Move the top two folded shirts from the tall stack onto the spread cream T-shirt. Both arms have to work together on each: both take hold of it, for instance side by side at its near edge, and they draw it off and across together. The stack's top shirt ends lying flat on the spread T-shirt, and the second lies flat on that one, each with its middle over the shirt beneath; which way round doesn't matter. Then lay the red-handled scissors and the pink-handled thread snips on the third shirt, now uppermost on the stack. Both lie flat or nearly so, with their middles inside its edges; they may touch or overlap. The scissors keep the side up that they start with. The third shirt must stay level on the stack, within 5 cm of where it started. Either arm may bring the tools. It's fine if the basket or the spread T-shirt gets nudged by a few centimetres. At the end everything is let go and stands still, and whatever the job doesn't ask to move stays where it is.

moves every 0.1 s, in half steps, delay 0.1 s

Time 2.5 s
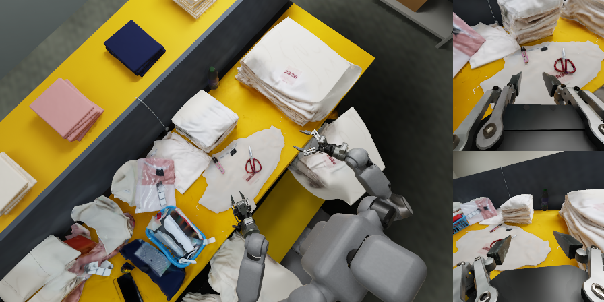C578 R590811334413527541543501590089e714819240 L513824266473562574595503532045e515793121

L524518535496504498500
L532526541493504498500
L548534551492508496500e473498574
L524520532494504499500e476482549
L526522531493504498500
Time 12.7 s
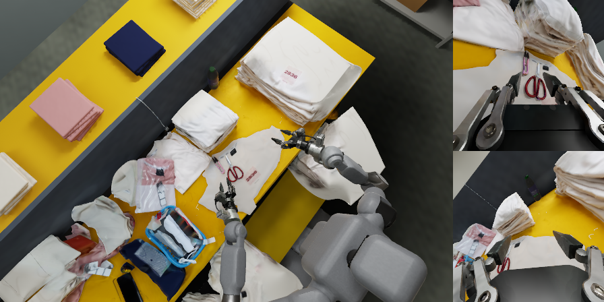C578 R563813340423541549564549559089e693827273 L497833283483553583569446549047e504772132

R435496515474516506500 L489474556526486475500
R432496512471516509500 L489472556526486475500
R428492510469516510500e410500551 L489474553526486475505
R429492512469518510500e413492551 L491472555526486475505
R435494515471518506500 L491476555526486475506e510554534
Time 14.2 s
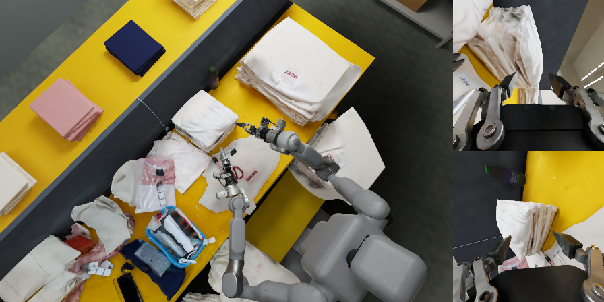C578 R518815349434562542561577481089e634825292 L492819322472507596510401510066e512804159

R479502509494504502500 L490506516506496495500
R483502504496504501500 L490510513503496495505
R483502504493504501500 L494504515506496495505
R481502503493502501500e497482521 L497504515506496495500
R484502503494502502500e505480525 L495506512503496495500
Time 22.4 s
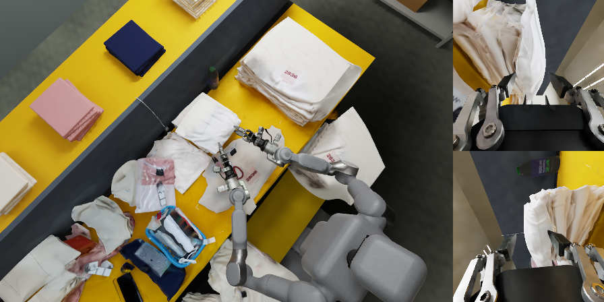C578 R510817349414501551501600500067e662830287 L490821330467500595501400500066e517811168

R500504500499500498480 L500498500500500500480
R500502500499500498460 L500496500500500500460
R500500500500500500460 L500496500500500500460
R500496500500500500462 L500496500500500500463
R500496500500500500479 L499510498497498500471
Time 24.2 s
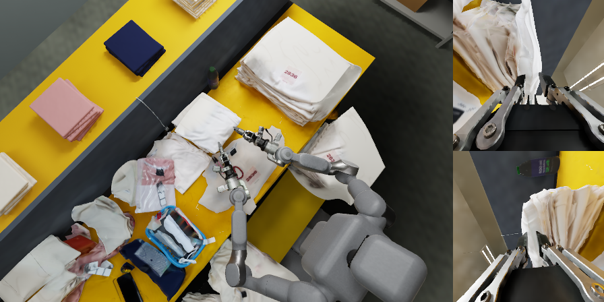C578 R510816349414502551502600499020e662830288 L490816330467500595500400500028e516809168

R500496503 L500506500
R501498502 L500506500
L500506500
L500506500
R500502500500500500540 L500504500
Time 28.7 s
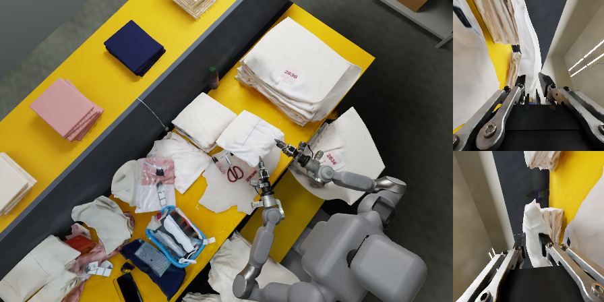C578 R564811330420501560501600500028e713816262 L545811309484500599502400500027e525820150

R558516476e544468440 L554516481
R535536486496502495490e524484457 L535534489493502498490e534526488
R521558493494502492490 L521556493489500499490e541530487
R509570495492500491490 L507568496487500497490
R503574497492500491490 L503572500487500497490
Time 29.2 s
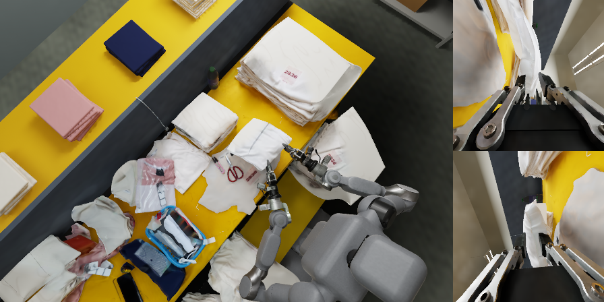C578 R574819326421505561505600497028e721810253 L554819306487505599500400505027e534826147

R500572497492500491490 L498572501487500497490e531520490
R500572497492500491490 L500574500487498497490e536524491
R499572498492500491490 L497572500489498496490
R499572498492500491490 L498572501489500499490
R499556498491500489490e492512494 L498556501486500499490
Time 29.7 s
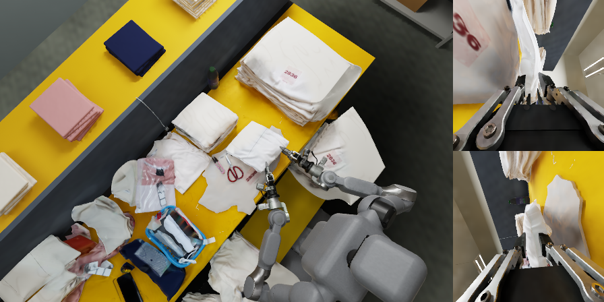C578 R575837326422516561513599491028e720811253 L555836306487515598498401515026e539830145

R500540497490498488490e494506499 L500542500485498497490e514510504
R500524500489500486514 L498528501482498497514e510508510
R499520498489500483500 L499528498479500497500
R502514493490498488511 L503524495482500497512
R506508492492498491500 L506510495485500497500
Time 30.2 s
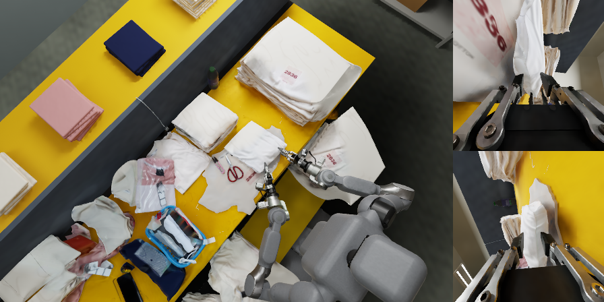C578 R575846326425531559525595481038e719812254 L555846306487530594496405530037e540831147

R525504480494500492500 L526504481489500496500
R539498468495500494500 L540498470494500499500e527514483
R537476469495500494500 L540480470493500498500e529516489
R526454478495500494500 L529456479492500496500
R509432492496500495500 L506426495496498498500
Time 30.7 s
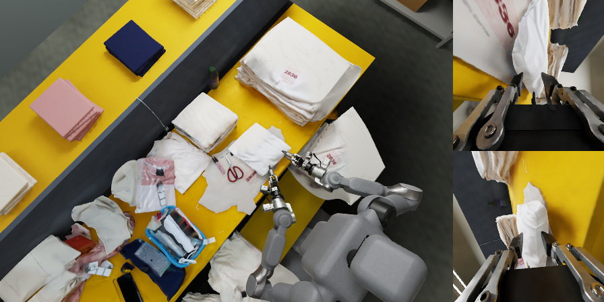C578 R581844320428539557531592476040e724806254 L561844300488539591495408539039e542832147

R500426500e500494513 L498426501e503506532
R496448501e497502505 L497452505e511508519
R497478503 L500484503
L499506498
L499506498
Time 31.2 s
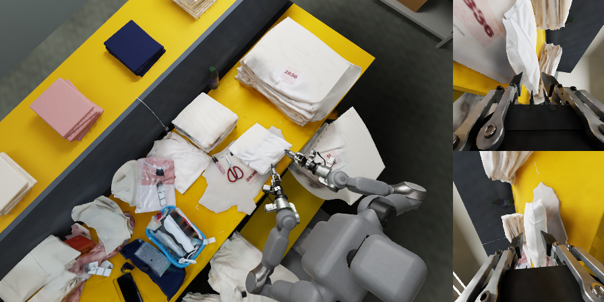C578 R582833320428541556533591475040e725804256 L561832300488540591495408539039e542832151

L499506498
L499506498
L499506498
L500504500
hold
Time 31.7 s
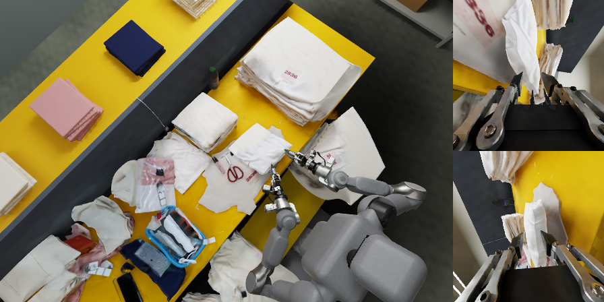C578 R582833320428541556533591475040e725804255 L562833300488540591494408540039e542832151

hold
hold
hold
hold
hold
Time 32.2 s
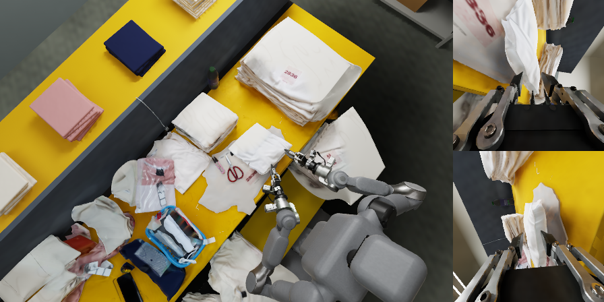C578 R582833320428541556533591475040e725804255 L561833300488540591494408540039e542832151

hold
hold
hold
hold
hold
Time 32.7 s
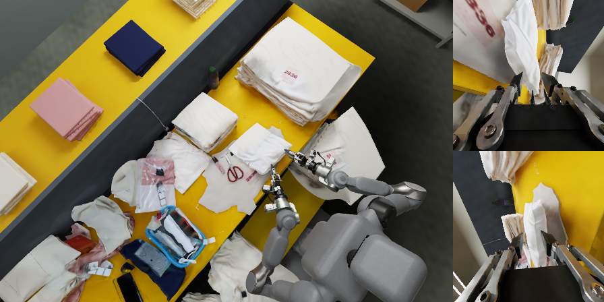C578 R582833320428541556533591475040e725804256 L561833300488540591494408540039e542832151

hold
R502518499499500496505 L502518499494500499505
R503536497496500493505 L503534497492502499505
R503548495495498491506 L503542497492502499506
R502550496496498493500 L502546496492500499500e526514491
R505546496496500495500 L503546495493500498500e532516489
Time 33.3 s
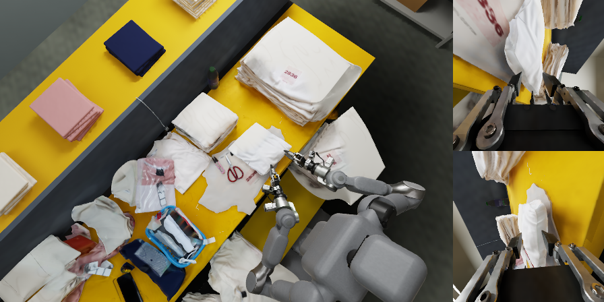C578 R582840320430546555537589473045e725804256 L562839300488545589494411544045e542833152

R503540495496500495500 L505538496
R502524496 L500522497497500500500
R502518496 L502518496
R505518496 L506518495
R506522495 L506518495
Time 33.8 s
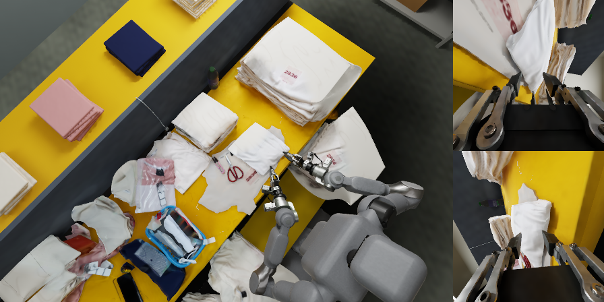C578 R583847319431548554539588472046e724805256 L563846299488548587493412547046e547835150

R509516492 L508514491
R510508490 L510506490e517506489
R511504488 L512502490e518508488
R511502491e507494481 L514498491
R509502492e506496482 L512500493
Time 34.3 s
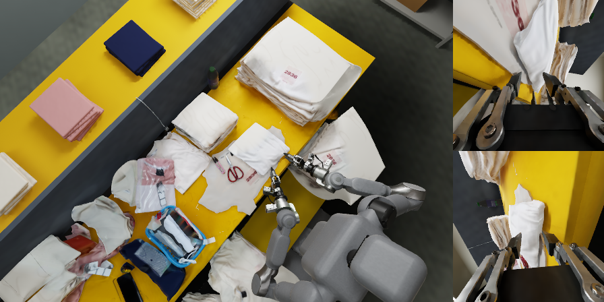C578 R585849317431548554539587472046e726803254 L564848297488548587493412547046e549836148

R505502496 L509502495
L507502496
L506504495
L505504496
L503504497
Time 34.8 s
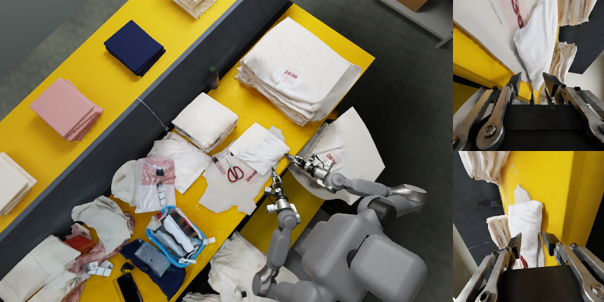C578 R586850317431549554539587471046e726803252 L566848297488547587493412547046e550836147

hold
hold
hold
hold
hold
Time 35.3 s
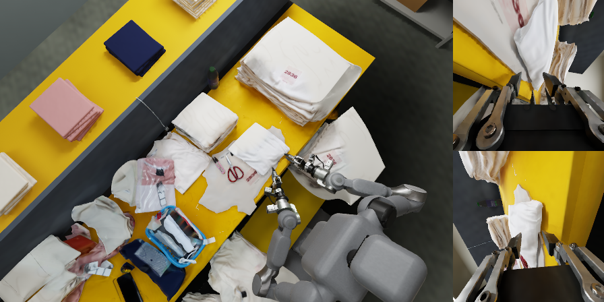C578 R586850317431549554539587472046e726803252 L566848297489547587493412547046e550836147

hold
hold
hold
R498472501 L497476500497498500500
R497444503497500497500 L494450502497496500500
R482414512497500497506 L477412516499492498506
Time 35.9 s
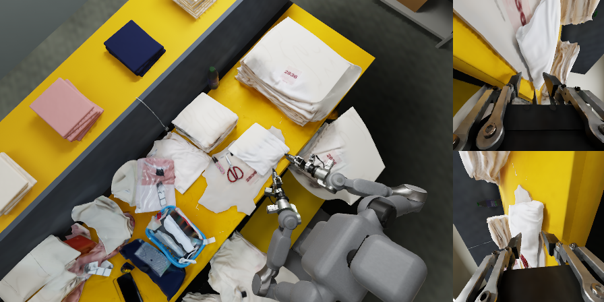C578 R586847316432550553540587470046e725804254 L566848295488551586493414550046e549836149

R465394521499500496506 L468386527500490497506e495502582
R446414529499500496511 L447406536502488499511e493498579
R430440535500500497508e413562590 L437440537499488498508
R428462536497500497506e400568580 L428464536493488498505
R451470525 L452470527499492498500
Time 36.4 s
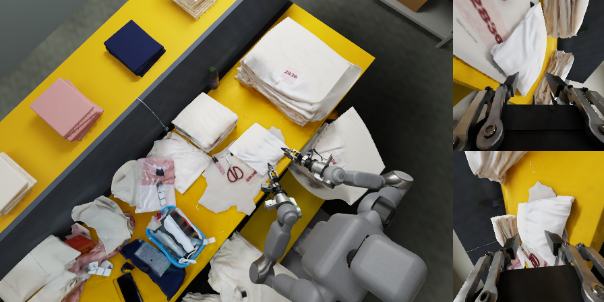C578 R577832321436557552546582466057e714811272 L556833301483556581486417554057e546835164

R452476527500500500507 L452474527500492500506
R445488527496500495506e410540551 L442480530496490498506
R431478536498502494505e388546553 L427470537496488498505e461468550
R451482522 L452476527499492498500e460470530
R448480522497500500507 L449476526500492500507
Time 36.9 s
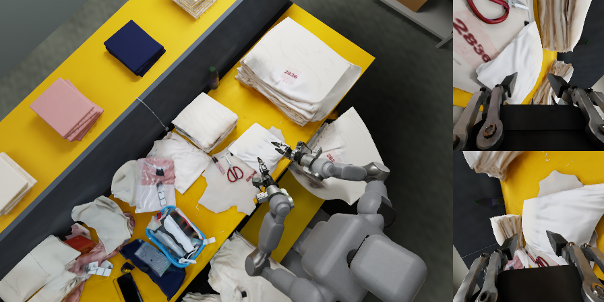C578 R564828328439560551548580463064e693820285 L543829307478560577480420557064e540830174

R442486527495500497506 L442480530497492500506
R431478536496502495505e398510546 L428476536496490498500
R455484524e429508527 L452478527499492498500e465466529
R451484522496500498507 L451478525497492500507e462460529
R443488529495500494506 L442478530496492501507
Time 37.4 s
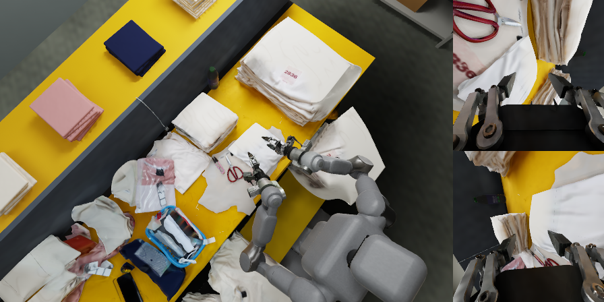C578 R552825333441564549551577460071e675822294 L531827313475564572475423559070e533823182

R431480536496502495505 L430474537496490498505
R454484523 L456480526499492498500e470462527
R455486521497500497507 L454480525497492500506e468456527
R445488527495500494506e433472535 L442480530494492499506
R433480535495502494505e420464538 L428476536494490499505
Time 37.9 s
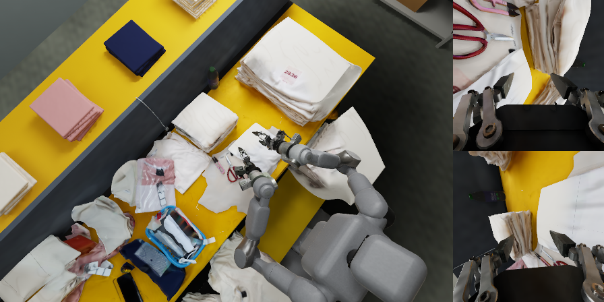C578 R539823339444569547554573457079e658820300 L518825319471569567469427561079e526814189

R458486524 L454478525497492500500
R457490523497500497506 L456484526497492497506e476454525
R446498529495500494506 L447488533496492498506e473446530
R434494534494502492505 L423484535494488502500
R455494521496502495500e457464523 L455490524497492500500
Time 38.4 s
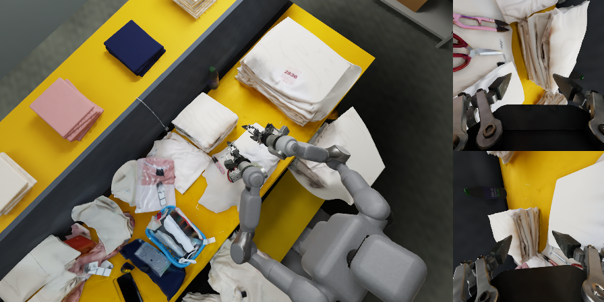C578 R525821346448573544557568454086e643814306 L503824325468573560463432563086e522804196

R457502523497502497500e467468520 L462496526499494498500
R456512529 L453502528499496498500e489462522
R454516525497500497500 L450502528499494498500e487456521
R461514519496500495500 L453500521497494503500
R476506515 L473498517
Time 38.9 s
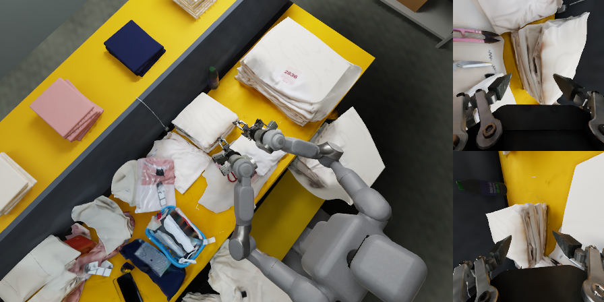C578 R514823351450575543559566452087e632808308 L492826330466575556458434563087e520796202

R481504511e486478511 L486496517
R481506511e492478512 L484498516500498500500e493476511
R486506514 L484498516e490472510
R488504510499502498500 L483492514
R488504507 L486494511
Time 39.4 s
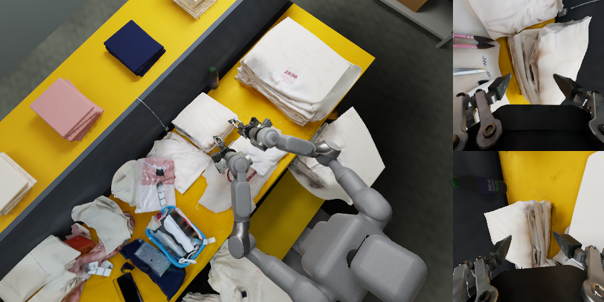C578 R509825354451576543559565452087e628805309 L487828333465577554457436563087e519792205

R488504507 L490496513500498500500
R488504507499500498500e492482509 L493494516
R488504505e493480511 L494492515e496478508
R495498509 L498490510e491482502
R499498506 L494486505
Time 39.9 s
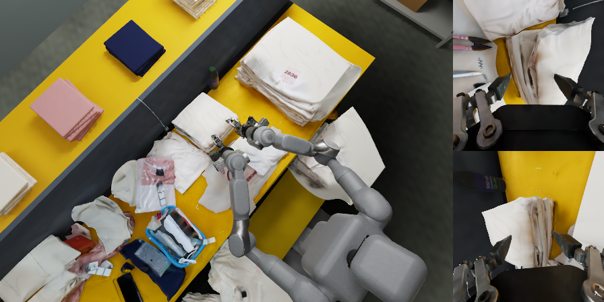C578 R506826355452577542560564451087e626803310 L485830334466577553456437564087e520790206

R503498503 L499488506
L501490507
L501490507
L502490506
L502490506
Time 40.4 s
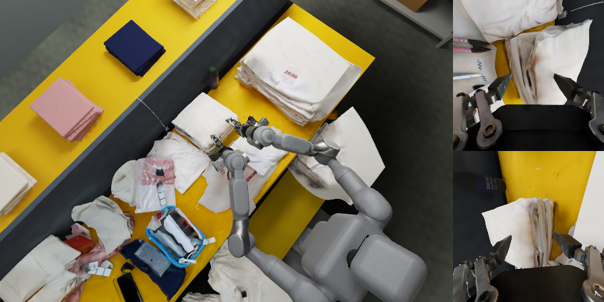C578 R506826355452577542560564451087e626802310 L484829334465577553456436563087e519789206

L504492505
L503494503
hold
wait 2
R495508504 L497508505
R492520509 L492516509
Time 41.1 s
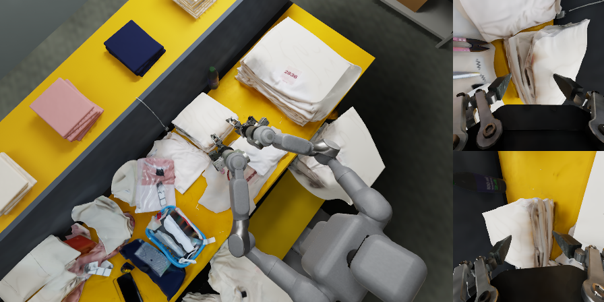C578 R506826356452577542559564451087e626802310 L484828335464576554457436563087e519788207

R490526510 L492524509
R492528506 L489524506
R494526505 L494520505
R495524504497500497500 L494518502
R498520501e501494504 L498514501e494488499
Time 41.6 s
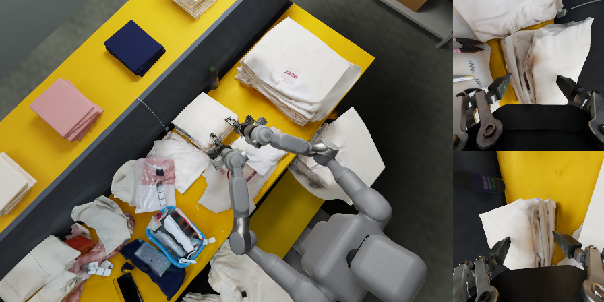C578 R504830358452577542559564451088e625803309 L482831337464576554457435563087e521789208

R502516499e505494506 L500514500e490486498
R503514497 L498512494
R503514497 L498512494
R506514495 L501512492
R508514494 L502512490
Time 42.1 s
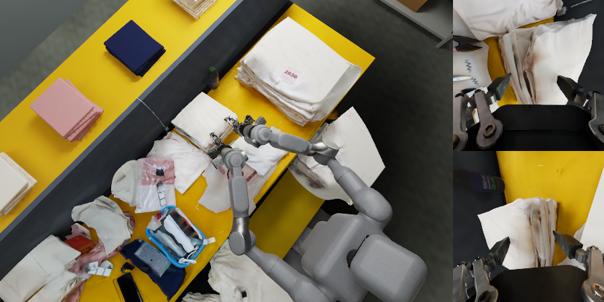C578 R503831358452577542559564451089e625802310 L482832338464576555457435562088e520787208

R513516487 L507512484
R517516483 L512514480
R522518479 L519516476
R525520477 L522516474e485504476
R520518483 L517516480e488500482
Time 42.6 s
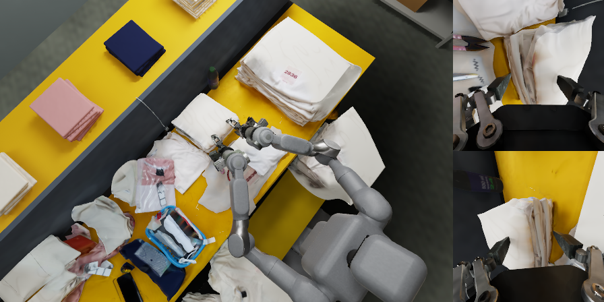C578 R506831355452577542559564451089e627803310 L484832335464576555457435562088e518789205

R518520485 L514514483
R518520485 L516514482
R517520483 L516514482
R515520487 L513514484
R515520487 L513514484
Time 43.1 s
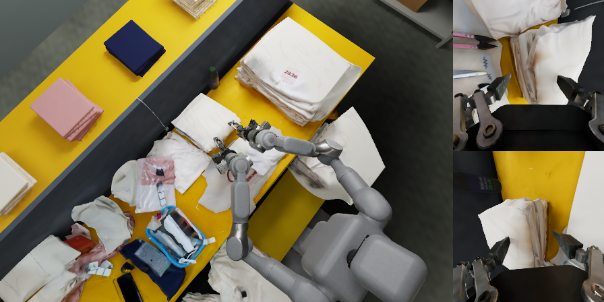C578 R509831352452577542559564451089e631805310 L487832332464576555457434562089e516789202

R517520486 L514514483
R518520485 L514516483
R514520489 L510514487
R509520492 L505514491
R508518494 L504514492
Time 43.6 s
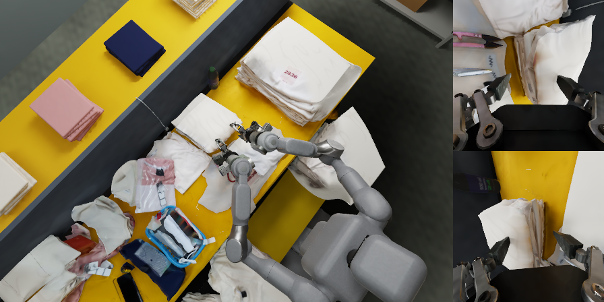C578 R511831350452577542559564451089e633805310 L489833330464575555457434562089e515790200

R508518494 L504512492
R508518494 L503512495
R500500500500500500500 L500500500500500500500
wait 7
R500490500509496511495 L500490500512506508495
R502480499519494523495 L498478501525510518495
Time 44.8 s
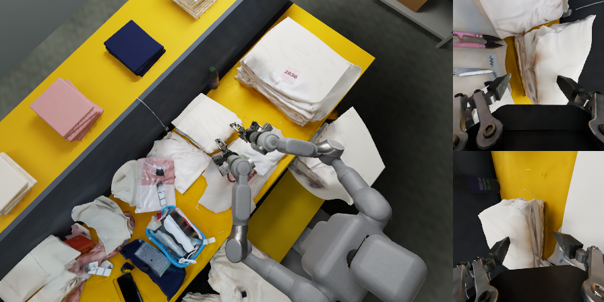C578 R511831350450575543558566452089e634807310 L489832330463574556458433561088e515791198

R503484497524492529490 L502482499529512520490
R503492497523492531492 L508484504532514517492
R503496497521492529487e561562452 L504484505534514519487e521572438
R503496497521492529490e555560447 L498488501532512517491e527572441
R499494496519492529485 L501488502533512514486
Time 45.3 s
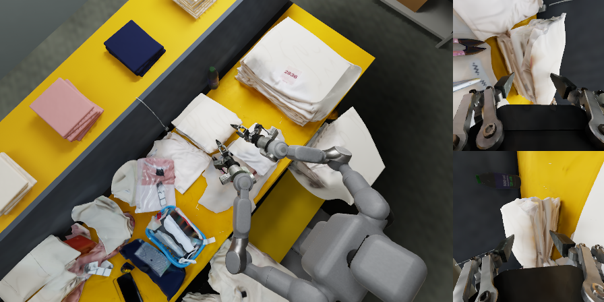C578 R510827351431550552541587472075e649817303 L489829331460549577478413544074e516804184

R500494497519492529490 L496484501534510516490
R500490500520492530485 L493484501533510514485
R501492502518492532489 L494484502533512514489
R500492503517492530483 L487482500534510513484
R498492504517494530488 L486486499533508512488
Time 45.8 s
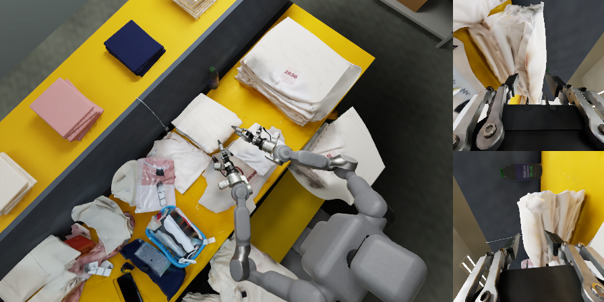C578 R509823351417518552516598491054e660826294 L490825332465517592494402516053e522815173

R500496503510498518476e504518473 L486494499519504507476
R503504503503500503481e499510486 L487498497504500502481
R500492503501500502460 L496488501501500502460
R498488501501500502468 L497484503501500502469
R499490498501500502480 L497484503501500502481
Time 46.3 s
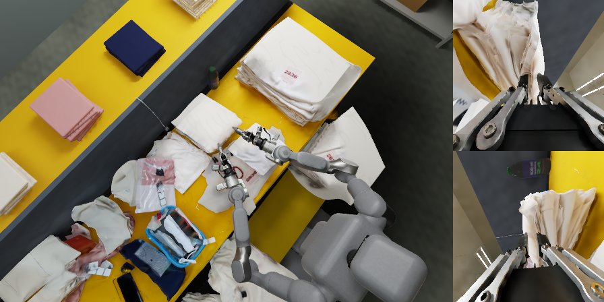C578 R509823351414507551507600497016e661829289 L488824332468506594498400506015e524819171

R499492498501500502488 L496498501500500500488
R499490498501500502488 L497494500500500500488
R499488498500500500488 L497492500500498500488
R499482498 L497486500
R499478498 L497482500
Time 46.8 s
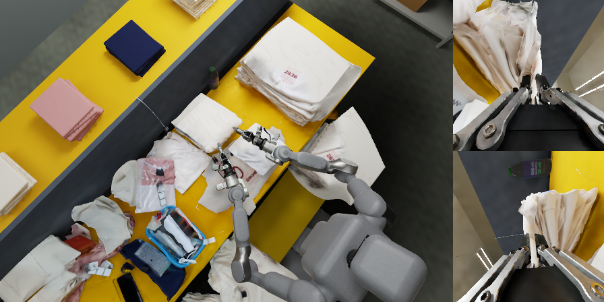C578 R509823351415508551507600497013e661829289 L488823332467506594498400506012e524818171

R499480498 L497484500
R497484500 L497486500
R497486500 L497490500
R497486500 L497490500
R497486500 L497490500
R497486500 L497490500
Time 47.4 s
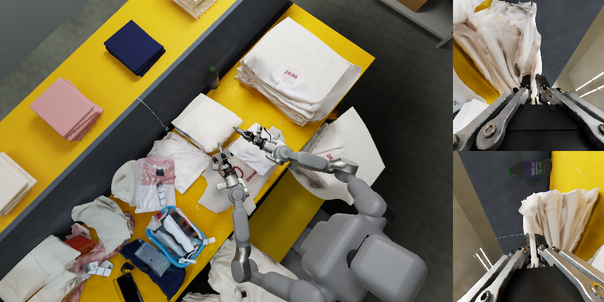C578 R509822351415508551507600497013e661828290 L488822332467506594498400506012e524818171

R499490498 L497494500
R500494500
R500496500
hold
hold
R518480493504500507490 L518482493505500503490
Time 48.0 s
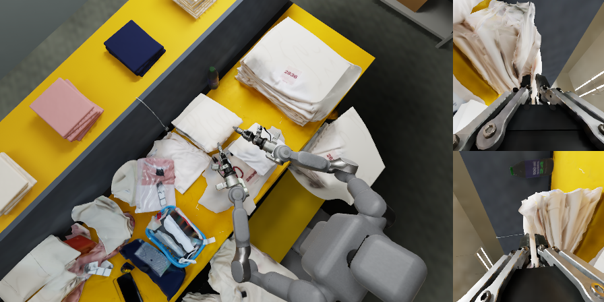C578 R508820351414508551507600497013e662828290 L488821332467506594498400505012e524818171

R535462486505500512490 L535464486511500504490
R556476480504500507490 L556476480507502502490
R568490475 L568492475
R560500479 L560500479
R560502479e558500473 L560502479
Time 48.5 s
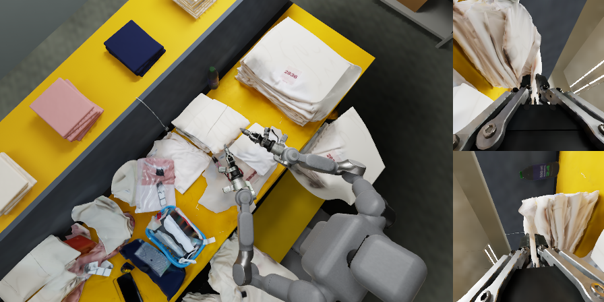C578 R519814347414501551501600500013e672828287 L498815328467500594501400500012e526820166

R566504476e564498468 L566504476e525524477
R569508477 L569508477502502499490e531528477
R567506478500502500490 L568506475
R570504475 L570504475
R569508477 L569506477
